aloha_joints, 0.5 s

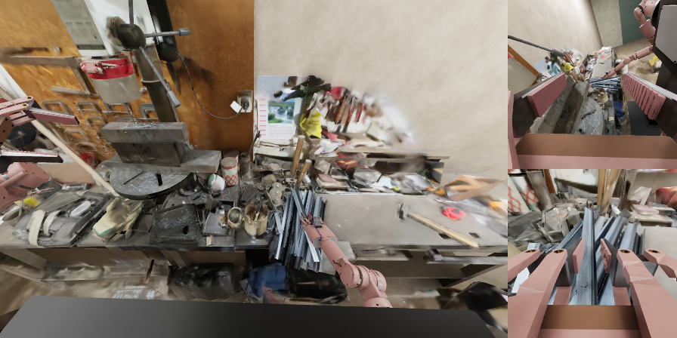R joints -114 115 96 -104 8 15 -21, 520 -235 81, 88 8 -47, 9 -100 0, 25. L joints -137 -51 32 -126 -128 119 5, 330 345 587, 29 -90 -32, -91 -16 -37, 79. Torso joints 270. Base. Head 0 41. Camera 60 -2 758, 75 1 -66, 3 -100 1
[-2.389, -0.891, 0.550, -2.201, -2.233, 2.078, 0.091, 0.98, -1.985, 2.006, 1.679, -1.813, 0.133, 0.265, -0.361, 0.30, 0.270, 0.000, 0.000, 0.000, 0.000, 0.716]

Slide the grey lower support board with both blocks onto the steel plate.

[-2.389, -0.891, 0.550, -2.201, -2.233, 2.078, 0.091, 1.00, -2.002, 2.030, 1.678, -1.894, 0.131, 0.330, -0.373, 1.00, 0.270, 0.000, 0.000, 0.000, 0.000, 0.713]
